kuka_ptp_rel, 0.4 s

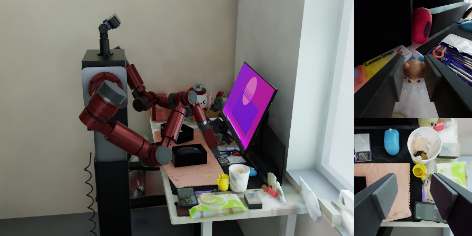R joints 142 -95 53 93 15 -118 -138, 459 -297 175, 40 0 -91, 1 -100 0, 45. L joints -117 -104 123 -51 -15 22 12, 646 110 41, 66 -56 -50, -64 -77 0, 24. Camera 79 -1767 882, 13 93 -34, 99 -14 0

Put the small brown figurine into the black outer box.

R: GRIP(44.5)
L: PTP_REL {A1 17.27, A2 7.20, A3 2.67, A4 -36.75, A5 9.35, A6 20.03, A7 -3.56}
L: GRIP(11.2)
